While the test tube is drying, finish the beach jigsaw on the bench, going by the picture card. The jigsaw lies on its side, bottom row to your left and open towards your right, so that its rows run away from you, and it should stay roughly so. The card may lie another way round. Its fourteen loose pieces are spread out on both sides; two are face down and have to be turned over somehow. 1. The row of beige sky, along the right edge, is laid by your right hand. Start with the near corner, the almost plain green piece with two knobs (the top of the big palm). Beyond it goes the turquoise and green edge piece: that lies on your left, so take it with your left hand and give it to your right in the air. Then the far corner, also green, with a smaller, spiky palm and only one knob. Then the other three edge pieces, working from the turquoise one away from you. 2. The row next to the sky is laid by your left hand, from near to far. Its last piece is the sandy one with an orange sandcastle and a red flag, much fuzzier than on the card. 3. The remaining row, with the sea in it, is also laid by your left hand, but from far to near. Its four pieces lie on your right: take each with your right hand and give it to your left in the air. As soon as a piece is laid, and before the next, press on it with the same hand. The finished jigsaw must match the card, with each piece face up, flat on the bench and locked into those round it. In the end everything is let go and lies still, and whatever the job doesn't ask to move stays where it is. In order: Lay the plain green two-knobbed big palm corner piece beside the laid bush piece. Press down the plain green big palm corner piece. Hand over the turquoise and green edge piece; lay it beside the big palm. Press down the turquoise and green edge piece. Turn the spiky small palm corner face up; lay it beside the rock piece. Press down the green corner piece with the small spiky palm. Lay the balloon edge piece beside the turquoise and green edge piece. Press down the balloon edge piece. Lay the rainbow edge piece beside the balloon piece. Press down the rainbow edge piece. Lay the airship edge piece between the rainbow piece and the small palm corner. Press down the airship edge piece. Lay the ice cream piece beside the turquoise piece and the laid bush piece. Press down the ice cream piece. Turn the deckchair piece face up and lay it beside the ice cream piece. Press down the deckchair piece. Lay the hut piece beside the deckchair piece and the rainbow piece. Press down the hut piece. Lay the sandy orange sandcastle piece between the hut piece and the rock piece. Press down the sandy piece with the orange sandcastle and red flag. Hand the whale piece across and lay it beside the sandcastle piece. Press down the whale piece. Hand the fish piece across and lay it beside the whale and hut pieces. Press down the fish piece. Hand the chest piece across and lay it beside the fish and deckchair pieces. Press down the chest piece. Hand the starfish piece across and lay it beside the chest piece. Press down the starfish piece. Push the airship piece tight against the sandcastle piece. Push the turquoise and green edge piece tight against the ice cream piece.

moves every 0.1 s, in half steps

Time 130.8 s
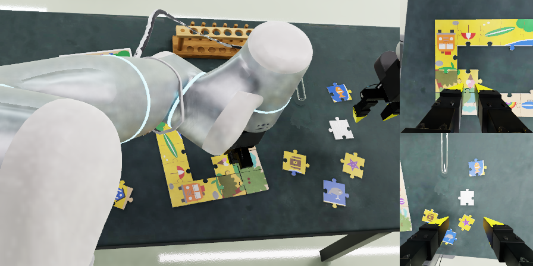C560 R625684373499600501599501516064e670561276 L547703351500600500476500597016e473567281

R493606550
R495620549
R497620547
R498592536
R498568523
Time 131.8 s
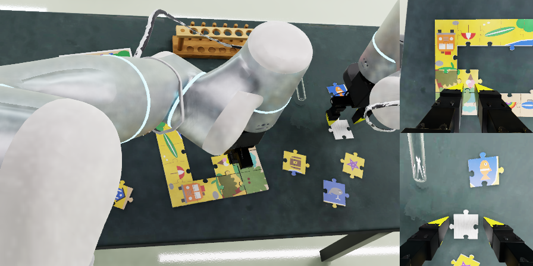C560 R624710385500600500599500516064e656571294 L547703351500600500476500597016e473567281

hold
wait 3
R502482491
R503466482
R506424463
R508390448
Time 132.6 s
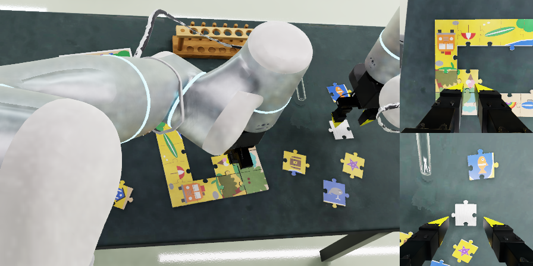C560 R625702379501600498599499515064e659567289 L547703351500600500476500597016e473567281

R507374446
R504374449505498503500
R502410464505498503500
R498442480
R503476489
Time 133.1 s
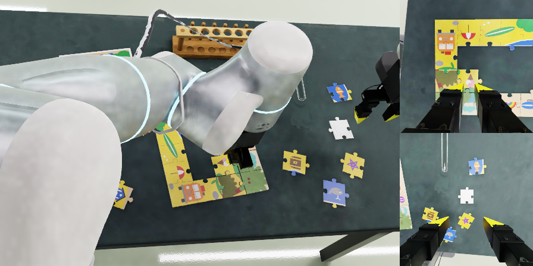C560 R626681370500600500599500516064e671559273 L547703351500600500476500597016e473567281

R503492495
hold
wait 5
R498516509
R497534518
R496576537
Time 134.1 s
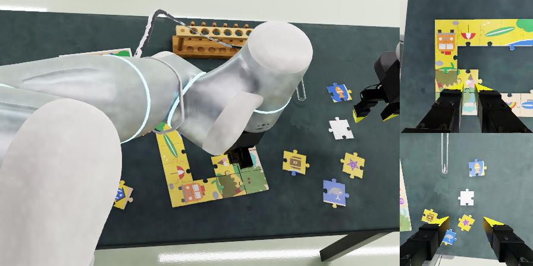C560 R625684373499600502599500517064e669560275 L547703351500600500476500597016e473567281

R493606550
R496620551
R497620547
R496592537
R496568524
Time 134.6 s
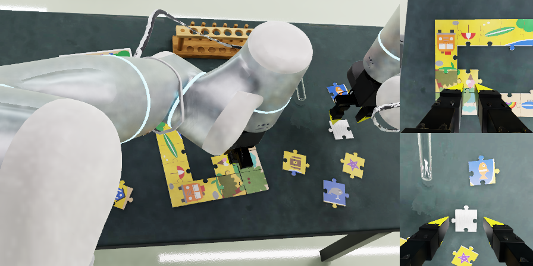C560 R624707384500600501599500516064e657569292 L547703351500600500476500597016e473567281

R498534513
R497514505
R496504501
R496502501
hold
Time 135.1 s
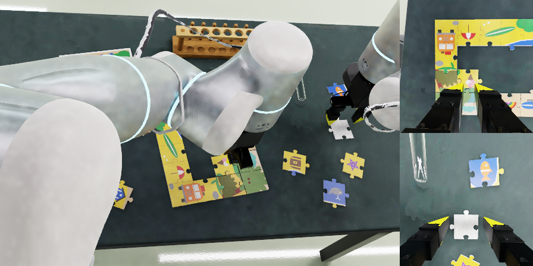C560 R624710385501600500599499516064e655571295 L547703351500600500476500597016e473567281

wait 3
R500504500500500500491
R500508500500500500491
R502510499500500500494
R502510499
R501508498
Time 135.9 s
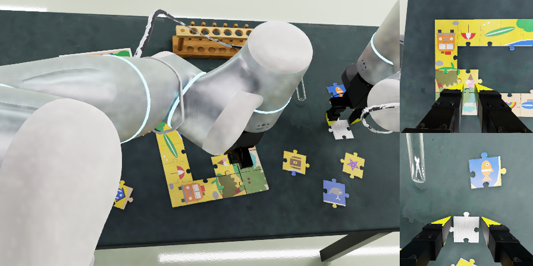C560 R624711386500600501599500516055e655572296 L547703351500600500476500597016e473567281

R501508498
R501508498
R501506498
R501506498
R501506498
